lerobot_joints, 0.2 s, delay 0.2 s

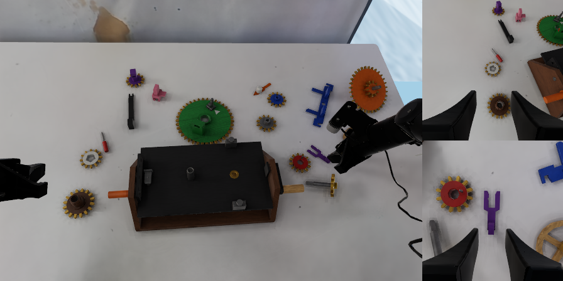R joints -12 106 -59 28 43 -82, 355 -320 50, 23 25 -94, 73 -68 -1, 31. L joints 30 53 -36 -38 51 60, 243 312 200, 65 -15 -75, -22 -98 0, 41. Camera 2 4 683, 52 -3 -85, -2 -100 2
{"right_j1.pos": -12.1, "right_j2.pos": 106.0, "right_j3.pos": -59.1, "right_j4.pos": 28.1, "right_j5.pos": 42.8, "right_j6.pos": -81.6, "right_grip.pos": 31, "left_j1.pos": 30.1, "left_j2.pos": 53.2, "left_j3.pos": -36.0, "left_j4.pos": -38.0, "left_j5.pos": 51.0, "left_j6.pos": 59.8, "left_grip.pos": 41}

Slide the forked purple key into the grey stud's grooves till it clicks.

{"right_j1.pos": -10.8, "right_j2.pos": 109.3, "right_j3.pos": -56.4, "right_j4.pos": 31.1, "right_j5.pos": 36.7, "right_j6.pos": -84.8, "right_grip.pos": 30, "left_j1.pos": 30.1, "left_j2.pos": 53.2, "left_j3.pos": -36.0, "left_j4.pos": -38.0, "left_j5.pos": 51.0, "left_j6.pos": 59.8, "left_grip.pos": 42}
